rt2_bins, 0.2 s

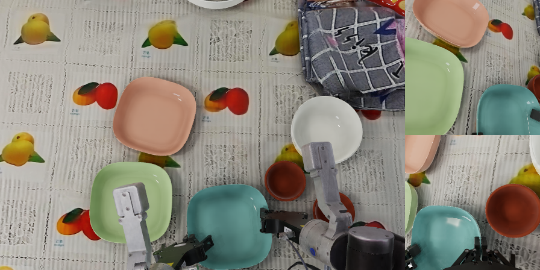R 306 -126 34, 36 43 -83, 17 -90 -40, 2. L 255 7 37, 49 -26 -83, 16 -91 38, 2. Camera 172 -17 981, 28 1 -96, 3 -100 0

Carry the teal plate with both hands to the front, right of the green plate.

0 128 128 125 128 128 128 255 128 128 125 128 128 128 255
